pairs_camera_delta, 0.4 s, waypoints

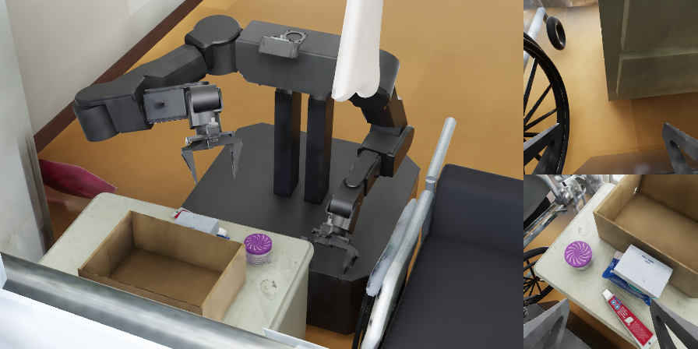R -100 3 1752, 15 99 -4, -98 14 -16, 81. L 153 238 2040, -34 93 -15, -90 -27 36, 99. Base. Camera 1230, 0 -79 -61

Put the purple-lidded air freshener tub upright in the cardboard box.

R: position x=+35 y=+32 z=+2 rotation rx=+5.8 ry=+0.5 rz=+1.6 grip=+1 | L: position x=+0 y=+0 z=+0 | base forward=+0 left=+0 turn_left=-0.1
